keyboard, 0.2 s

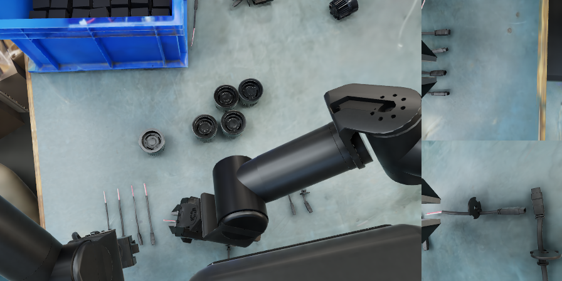R -75 918 44, -42 91 3, -16 -4 -99, 19. L -189 891 -17, -2 99 10, -98 0 -22, 19. Camera 955, 0 97 24, 100 0 0

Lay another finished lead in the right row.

R> a3 f9
